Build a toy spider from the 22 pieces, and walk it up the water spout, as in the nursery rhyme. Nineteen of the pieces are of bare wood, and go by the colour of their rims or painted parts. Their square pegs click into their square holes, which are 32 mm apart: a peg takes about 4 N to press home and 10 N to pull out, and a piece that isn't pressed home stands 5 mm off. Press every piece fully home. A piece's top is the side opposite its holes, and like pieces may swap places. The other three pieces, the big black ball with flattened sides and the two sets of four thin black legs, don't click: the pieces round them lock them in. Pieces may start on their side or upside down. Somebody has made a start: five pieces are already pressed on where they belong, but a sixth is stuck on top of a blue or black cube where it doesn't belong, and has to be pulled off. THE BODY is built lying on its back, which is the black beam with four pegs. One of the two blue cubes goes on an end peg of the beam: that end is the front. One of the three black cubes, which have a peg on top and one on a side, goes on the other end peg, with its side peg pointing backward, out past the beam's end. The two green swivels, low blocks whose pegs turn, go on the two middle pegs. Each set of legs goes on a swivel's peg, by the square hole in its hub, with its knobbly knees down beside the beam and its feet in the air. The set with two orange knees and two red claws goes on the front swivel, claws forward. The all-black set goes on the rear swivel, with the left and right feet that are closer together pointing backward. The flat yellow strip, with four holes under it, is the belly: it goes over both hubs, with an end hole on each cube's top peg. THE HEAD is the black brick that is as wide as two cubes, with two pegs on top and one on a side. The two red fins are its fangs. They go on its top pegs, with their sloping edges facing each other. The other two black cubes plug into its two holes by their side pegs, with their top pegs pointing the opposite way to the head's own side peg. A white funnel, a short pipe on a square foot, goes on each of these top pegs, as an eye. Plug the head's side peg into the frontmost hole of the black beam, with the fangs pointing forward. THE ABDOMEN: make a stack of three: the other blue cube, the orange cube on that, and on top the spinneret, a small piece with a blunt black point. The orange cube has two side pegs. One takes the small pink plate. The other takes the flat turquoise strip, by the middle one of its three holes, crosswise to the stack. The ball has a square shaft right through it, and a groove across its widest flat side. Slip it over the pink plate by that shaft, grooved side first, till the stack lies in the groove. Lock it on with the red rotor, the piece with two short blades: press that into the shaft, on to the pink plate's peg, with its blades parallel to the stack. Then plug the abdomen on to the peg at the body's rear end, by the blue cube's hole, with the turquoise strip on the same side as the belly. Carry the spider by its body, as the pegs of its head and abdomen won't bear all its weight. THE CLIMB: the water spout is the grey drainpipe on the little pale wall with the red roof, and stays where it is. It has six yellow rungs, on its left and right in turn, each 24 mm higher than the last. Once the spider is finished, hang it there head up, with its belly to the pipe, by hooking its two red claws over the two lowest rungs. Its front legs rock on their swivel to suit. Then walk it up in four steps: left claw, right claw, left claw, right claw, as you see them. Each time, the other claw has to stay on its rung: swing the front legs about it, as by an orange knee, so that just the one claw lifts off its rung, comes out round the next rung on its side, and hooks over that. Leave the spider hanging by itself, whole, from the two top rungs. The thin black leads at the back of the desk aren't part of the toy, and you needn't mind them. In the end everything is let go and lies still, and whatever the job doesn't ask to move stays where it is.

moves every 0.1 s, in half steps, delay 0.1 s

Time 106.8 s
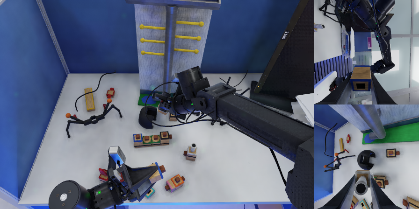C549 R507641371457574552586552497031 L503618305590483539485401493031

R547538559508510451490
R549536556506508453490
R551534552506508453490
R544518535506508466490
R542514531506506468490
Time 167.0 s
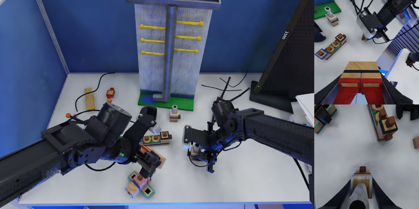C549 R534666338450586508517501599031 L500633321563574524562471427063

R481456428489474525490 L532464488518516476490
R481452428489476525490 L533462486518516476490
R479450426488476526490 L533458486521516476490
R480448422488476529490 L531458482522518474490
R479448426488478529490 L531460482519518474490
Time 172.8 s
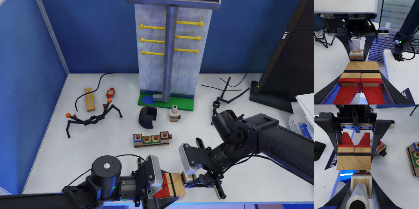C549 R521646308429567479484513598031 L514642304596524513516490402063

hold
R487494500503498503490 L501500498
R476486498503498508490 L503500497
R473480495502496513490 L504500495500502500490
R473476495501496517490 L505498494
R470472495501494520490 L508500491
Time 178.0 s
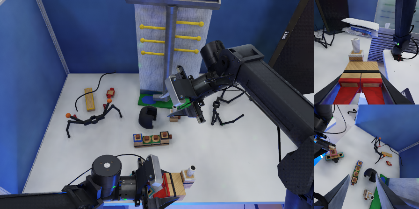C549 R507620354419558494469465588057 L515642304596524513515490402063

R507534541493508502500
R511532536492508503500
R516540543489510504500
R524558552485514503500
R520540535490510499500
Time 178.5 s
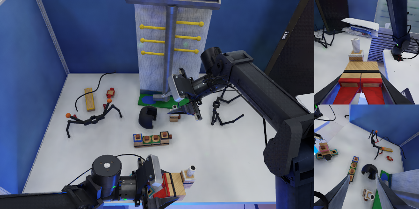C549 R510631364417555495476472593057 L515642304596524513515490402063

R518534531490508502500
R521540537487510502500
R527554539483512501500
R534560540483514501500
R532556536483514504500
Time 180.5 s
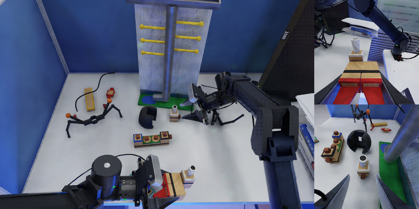C549 R526663383411546500499499600057 L515642304596524513515490402063

R496514505497502500500
R497510503
R500504503
R500506500
R503506500
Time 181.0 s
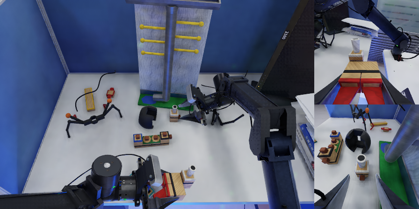C549 R525664384411546500500500600057 L515642304596524513515490402063

R501504498
R503504500
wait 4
R487510500
R477516496
R479514497
R480506501
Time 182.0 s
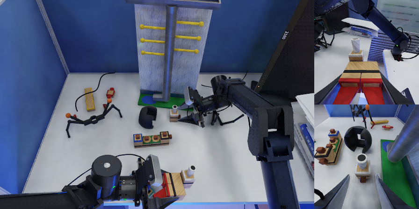C549 R522667383411546499500502600057 L515642304596524513515490402063

R485502505
R487504502
R487506502
R489504501
R490500502
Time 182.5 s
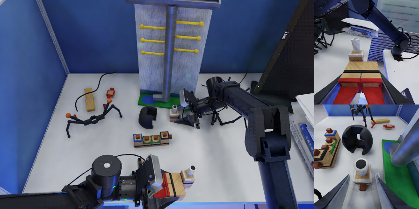C549 R519669383411546499500502600057 L515642304596524513515490402063

R490504502
R489504504
R492502503
R496502502
R500502503501502498460
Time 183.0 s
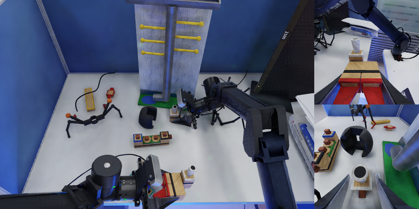C549 R517669383411546499500502600057 L515642304596524513515490402063

R502502501501502498460
R502502501501500498460
R500496503504500498470
R499496502503500500470
R500498500503500500470
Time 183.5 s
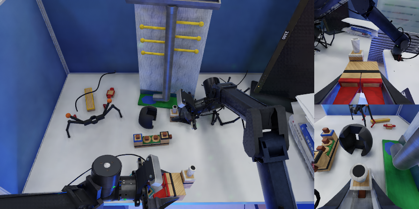C549 R517670383412547500501502600031 L515642304596524513515490402063

hold
hold
hold
hold
R500482500 L477488499502498501490
R500466500 L456474496
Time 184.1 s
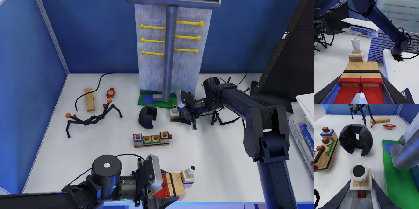C549 R517670383412547500501501600031 L514642304596524513516490402063

R495458493494500498490 L441466492
R493460486491502495490 L436470482
R493474483491502495490 L452484482
R491480477485504493490 L451486477
R492482467478506486490 L443484472
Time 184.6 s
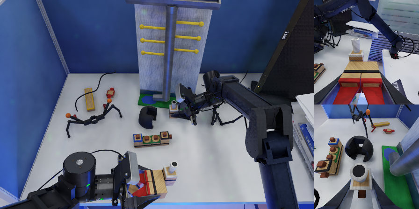C549 R516662381413550500502504600031 L501634302596523515518491402063

R492486472481506489490 L456486475
R490478460478508486490 L482498484
R492474445470512480490 L497506492
R494464434467514474490 L500502494
R493464428468514473490 L500500494
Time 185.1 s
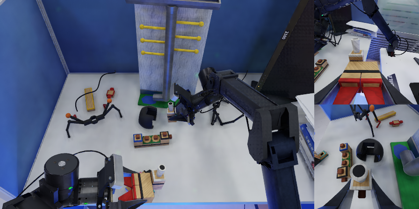C549 R513656372420560495509520598031 L495632300596524515517491402063

R499482452474510481490 L500502494
R504484453477510480490 L500502494
R507482440474512475490
R506480450480510480490
R506480444480512480490
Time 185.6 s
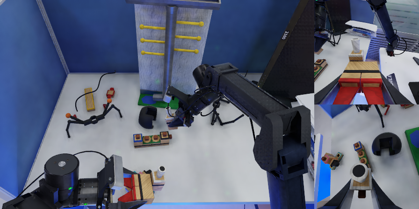C549 R513649359432572489521534591031 L495632299596524514516490402063

R514486435475514473490
R513486451480512477490
R509490450479514479490
R516498442475518473490
R518502436471522470490
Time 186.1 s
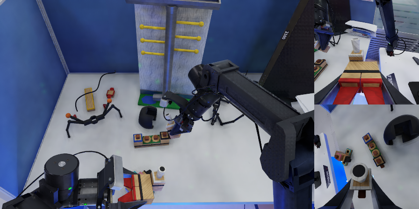C549 R515645345446582483538543582031 L495632299596524514516490402063

R515508439471524470490
R513520448472526468490
R514524454472526468490
R513528458474526469490
R514530459474528469490
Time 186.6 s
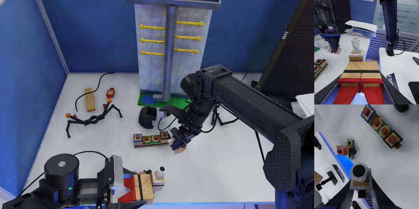C549 R517648333462589474562545564031 L495632299596524514516490402063

R513532461475528468490
R513532461476528466490
R513536464476528466490
R513540464478528465490
R516540463479528463490
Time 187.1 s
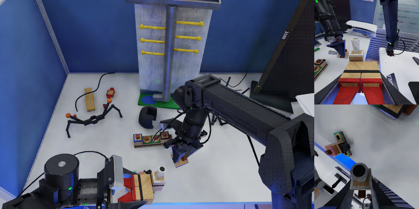C549 R519654326475591467581538544031 L495632299596524514516490402063

R516538463479528463490
R516536463482528463490
R519536463483528462490
R519532463486526461490
R520528467486522464490
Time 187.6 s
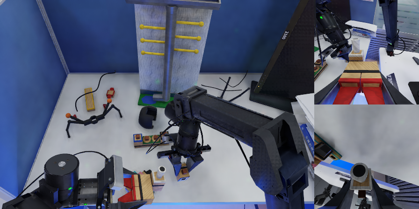C549 R521661318492591459596518522031 L495632299596524514516490402063

R517522475488518471490
R516522482491512479490
R512520486495506485490
R509522489496504489490
R508522491495504490490
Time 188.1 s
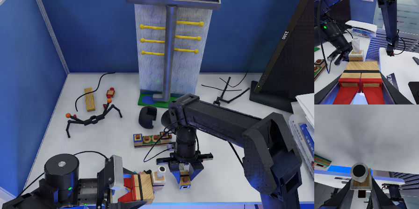C549 R523666314501590456599505511031 L495632299596524514516490402063

R509522492495504490490
R509520492495504490490
R508516494497502492490
R507510495498500493490
R507508495
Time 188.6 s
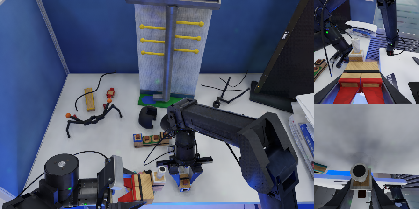C549 R523669314503589455600501508031 L495632299596524513516490402063

R507506495
R507506495
R507504495
R507504495
R504502495
R503500497
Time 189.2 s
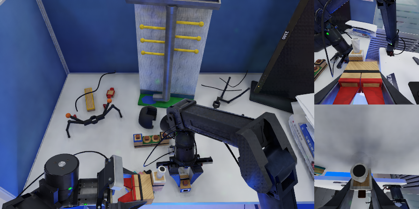C549 R524669313504589455600500509031 L495632299596524513516490402063

hold
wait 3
R500506500
R500512500
R500514500
R499516502
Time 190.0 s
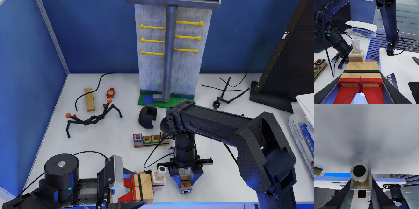C549 R524670313505588453600499509031 L495632299596524513516490402063

R497518503
R497516503503502503490
R499510502
R497504503
R497504503
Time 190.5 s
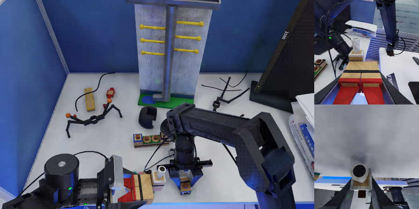C549 R524673312505589454600499508031 L495632299596524513516490402063

R497504503
R497504503
R497504503
R497504503
R497504503
R499504502
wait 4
R499502502500498500524
R499502502500498500524
R500482513500500500519
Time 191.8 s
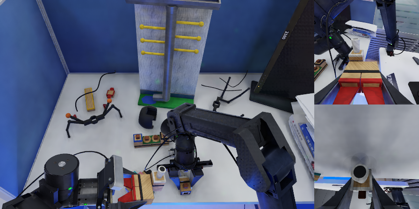C549 R524673313503589454600500507042 L495632299596524513516490402063

R503458521
R514438523506498502500
R527428521509498508500
R524438515509498508500
R529440512515496510500
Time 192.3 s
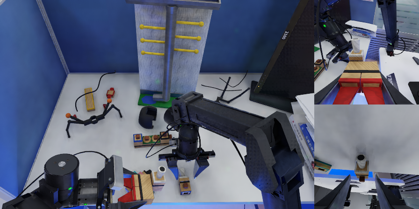C549 R525664319499592460600504507053 L495632299596524513516490402063

R539438510521494513500
R535442512521496513500
R538446511524496512500
R543444505527496515500
R536448504524496512500
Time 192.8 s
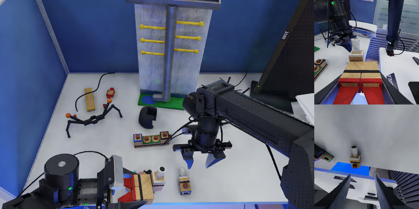C549 R533652322491597476599512510053 L495632299596524513516490402063

R539450504525496511500 L512498513488496505490
R544450498529494509500 L522498527474492509490
R535456499525496508500 L517500526477490509490
R537458497526496507500 L517504526474488512490
R546454492532494506500 L525504529467488514490
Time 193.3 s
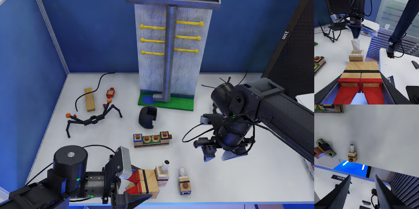C549 R543641322483599497597517514053 L498632302594530513520480404063

R536460494524496505500 L517504523475490510490
R535464493529496504500 L517508520474488512490
R543464487534496503500 L525508527470486516490
R553452482541496501500 L529508530466482518490
R551456483542496497500 L528514529463480521490
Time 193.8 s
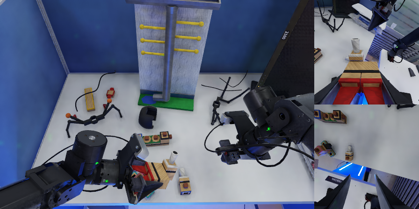C549 R553632319479595521596517520053 L504632308590543513531462413063

R550464479541496496500 L526516525463480521490
R547466480542496494500 L526516522465480522490
R545470478542498491500 L526518519466480524490
R542472478542498488500 L524520518466478524490
R526482488526498491500 L521522515468478525490
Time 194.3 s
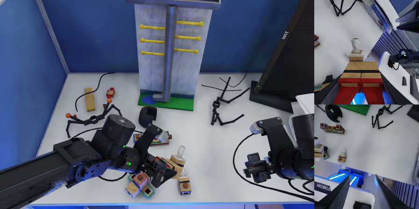C549 R565625313482584551597506524053 L511635314579560511550447431063

R508490499511498496500 L518522513469476526490
R500494506 L518524510471476528490
R499494504 L518524507472476529490
R500494503 L513526503474476530490
R500492503 L510526501475474532490
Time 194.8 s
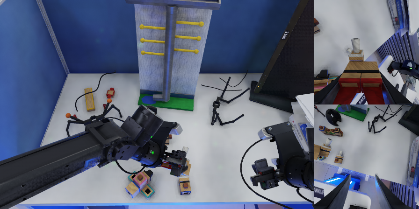C549 R567624312484580558597501525053 L517639317564577507570446453063

R500494503 L508526499477474533490
R500494503 L507526498478474534490
L501528496480472536490
L498528493483472535490
L494526489486472538490
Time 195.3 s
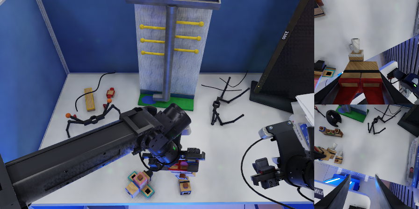C549 R567623312484580558597501525053 L522645317540591503589461478063

L492524488487472539490
L489526485490472539490
L485526484492472540490
L480524483496474541490
L476524482499474544490
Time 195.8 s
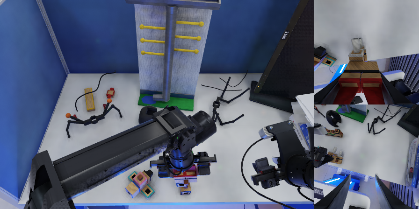C549 R567623312484580558597501525053 L524651314515599501599486498063

L476514488499482531490
L477516493500490518490
L477522496498496511490
L480528499499498510490
L480532499500498513490
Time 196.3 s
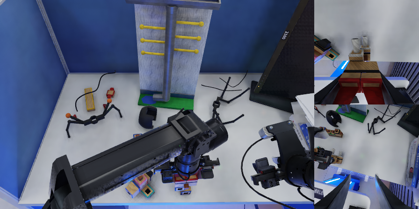C549 R567623312484580558597501525053 L523651313507600502600493505063

L482536500500498513490
L482542500498498514490
L482544500498498514490
L482542500498498514490
L482542500498498514490
